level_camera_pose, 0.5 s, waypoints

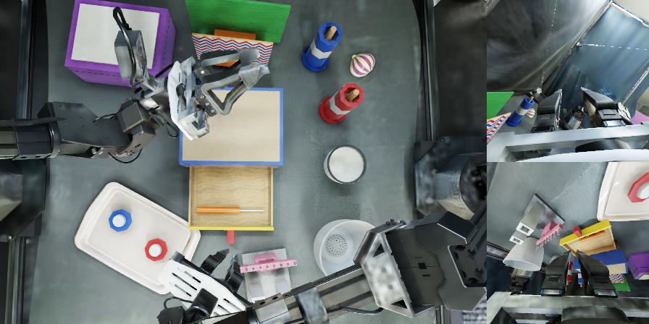R -8 583 -116, 28 91 32, -82 6 56, 7. L 29 423 166, 85 -35 40, 8 -67 -74, 40. Camera 700, 3 100 8, 100 -3 0
R498646221528591532418506556007 L507606291585465540508433426040

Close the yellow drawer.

R488662225501594535400501503003 L507606292585466540508433426040
